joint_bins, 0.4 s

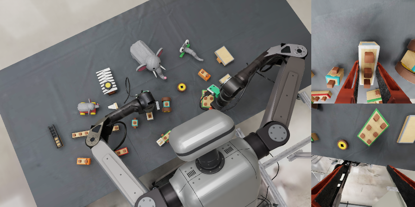R joints 34 123 -22 -3 -88 93, 192 -233 166, -11 5 -99, 13 -99 -6, 98. L joints -18 163 -73 24 89 -73, 364 64 30, -1 0 -100, -31 -95 0, 31. Camera 151 139 1281, 18 -10 -98, -49 -87 0

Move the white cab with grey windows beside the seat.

128 128 128 128 128 128 253 118 122 143 123 128 125 47
